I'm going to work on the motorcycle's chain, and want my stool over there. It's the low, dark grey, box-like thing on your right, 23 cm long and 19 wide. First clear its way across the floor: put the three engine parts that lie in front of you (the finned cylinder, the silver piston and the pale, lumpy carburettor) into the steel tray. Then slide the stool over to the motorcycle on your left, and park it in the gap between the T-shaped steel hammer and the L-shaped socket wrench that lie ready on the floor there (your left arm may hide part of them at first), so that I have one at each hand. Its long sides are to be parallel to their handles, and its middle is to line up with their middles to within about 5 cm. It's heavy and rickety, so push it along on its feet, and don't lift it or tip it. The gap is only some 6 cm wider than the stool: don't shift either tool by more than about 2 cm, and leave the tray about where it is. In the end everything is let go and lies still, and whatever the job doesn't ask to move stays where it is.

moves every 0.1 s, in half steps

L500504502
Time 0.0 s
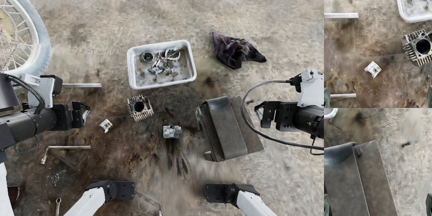C573 R574603280499587549600501499099 L427603279500587549600500500098

L496512504498506500500
L491526509496512502500
L486540515494520501500
L482556518494526501500
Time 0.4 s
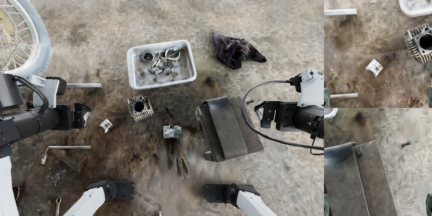C573 R574603280499587549600501499099 L426608280501589546600501495098

L478568518494534501500
L476576513494540499500
L477584511496546498500
L479590506498550496500
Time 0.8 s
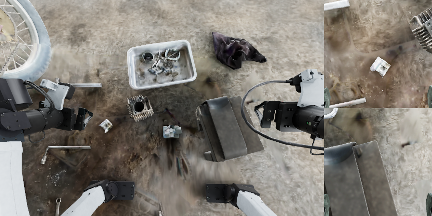C573 R574603280499587549600501499099 L420623281509591540598499480098

L482594500503554494500
L483594494507554491500
L485592488511554489500
L492588485515554490500
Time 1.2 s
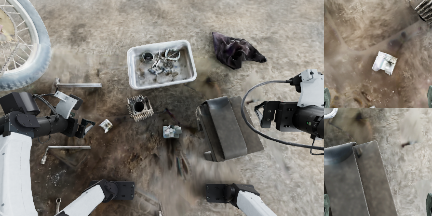C573 R574603280499587549600501499099 L415640278521591535591495459098

L496580481521552488500
L500572480525548489500
L504564480527542489500
L508554481529538489500
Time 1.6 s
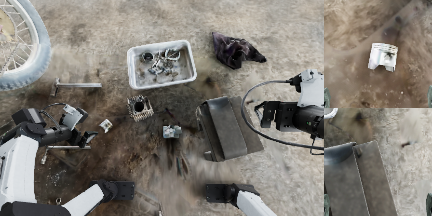C573 R574603280499587549600501499098 L414655273534587536580494441098

L510544483527534491500
L510532487527528493500
L509520493525522495500
L506510499521514494500
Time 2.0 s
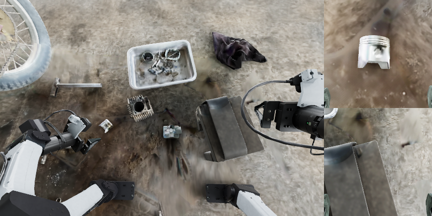C573 R574603280499587549600501499098 L415661269541583539572497431098

L504500504515510496500
L503496508510506497500
L501494508508502497500
L501494508508500497500
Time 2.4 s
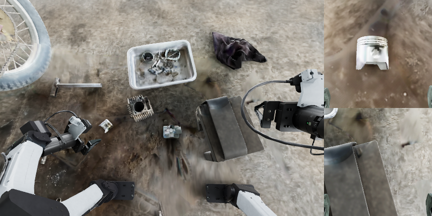C573 R574603280499587549600501499098 L415662269542581540570498429098

L501494508508500497500
L501494506506500497500
L499494506504500496500
L500496504
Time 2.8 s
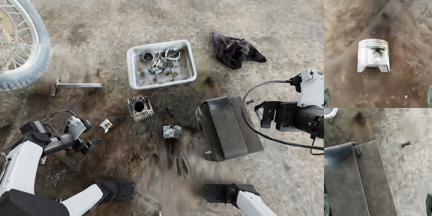C573 R574603280499587549600501499098 L416661270543580542570499429098

hold
hold
hold
hold
L497510508500500500491
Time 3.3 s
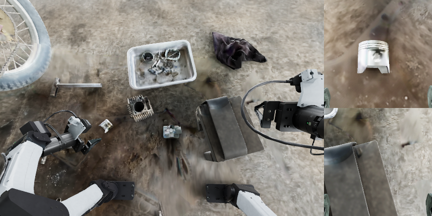C573 R574603280499587549600501499098 L416661270544579542570499429096

L498522516500500500491
L507538523
L523550525
L538554520494498495500
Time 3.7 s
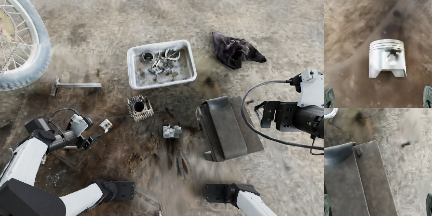C573 R574603280499587549600501499098 L414667275541579545570504428090

L540550517493498493500
L537540510491496493500
L528528505491496493500
L524524503492498495500
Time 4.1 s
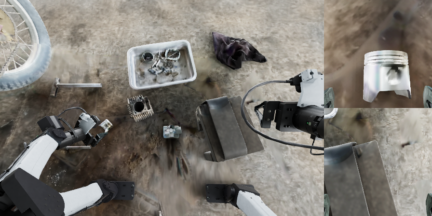C573 R574603280499587549600501499098 L418673277542579544570502429090

L522522504494498497500
L524524503494500497500
L522522500492498497500
L520522500492498497500
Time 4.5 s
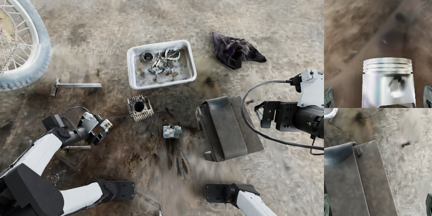C573 R574603280499587549600501499098 L420675279543579545570502429090

L520522500494498497500
L520522500494500499500
L518518498492500499500
L514514498492500499500
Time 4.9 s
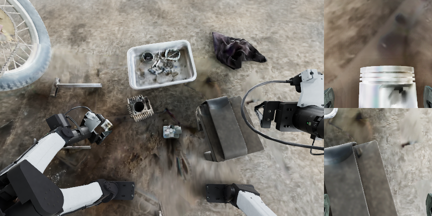C573 R574603280499587549600501499098 L421677280543579544570501429090

L511510495494500499500
L509508495
L508508497
L508508497
L507508495
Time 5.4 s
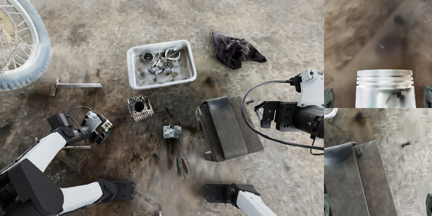C573 R574603280499587549600501499098 L422678280544579543570500429090

L503506494
L500504498
hold
hold
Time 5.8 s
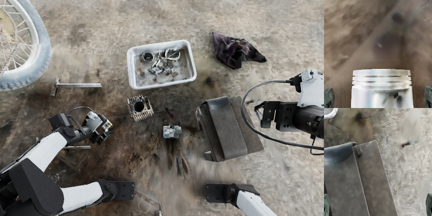C573 R574603280499587549600501499098 L422678279543579542570500429090

L500500500500500500460
L500500500500500500460
L500500500500500500460
L500500500500500500460
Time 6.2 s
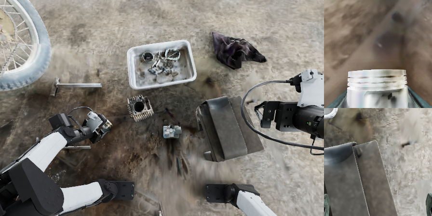C573 R574603280499587549600501499098 L422679279543580542570499429051

L500500500500500500460
L500500500500500500460
L500500500500500500460
L502480502
L504460504
